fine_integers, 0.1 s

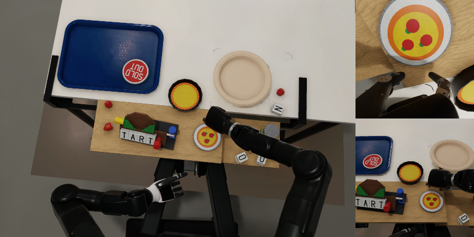R 494 -60 25, 24 -8 -97, 34 94 1, 43, tips 0 96 184, 1 151 181, -8 100 123, -30 101 120, -51 110 120. L 283 34 78, 65 -76 1, 0 -1 -100, 28, tips 12 109 184, 12 152 185, 14 106 127, 37 110 123, 59 116 121. Camera 226 54 1233, 22 2 -98, 9 -100 0
49388,-6013,2482,4934,28489,-495,4273,-49,9553,18362,67,15088,18119,-794,10034,12344,-2976,10089,12007,-5129,11000,11997,28287,3395,7791,-6675,18047,-18207,2833,1198,10907,18363,1189,15193,18488,1441,10573,12710,3684,11023,12309,5890,11597,12074

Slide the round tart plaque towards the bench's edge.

49222,-6072,1621,5029,28518,-497,4796,-48,9606,18347,68,15036,18116,-794,10034,12344,-2974,10089,11999,-5129,11000,11997,28292,3410,7773,-6681,18050,-18201,3404,1193,10979,18338,1185,15117,18479,1441,10573,12709,3682,11023,12303,5889,11597,12070
